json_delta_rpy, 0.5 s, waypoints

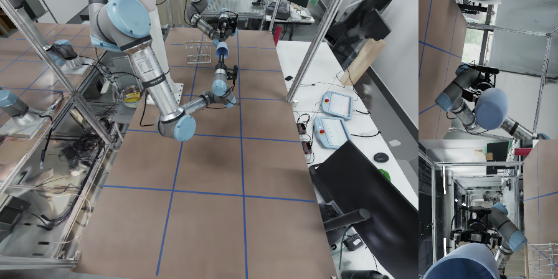R 433 -55 365, 2 100 -1, 0 -1 -100, 4. L 434 153 407, -1 -100 -6, 15 -6 99, 88. Camera 419 -1139 1000, -3 58 -82, 100 6 0

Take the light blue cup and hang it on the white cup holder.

{"right": {"position": {"x": -1.6, "y": 19.4, "z": 9.3}, "rotation": {"roll": 4.6, "pitch": 0.2, "yaw": 0.0}, "grip": 0.00}, "left": {"position": {"x": -1.8, "y": -15.8, "z": 3.9}, "rotation": {"roll": -3.6, "pitch": 1.5, "yaw": -0.2}}}
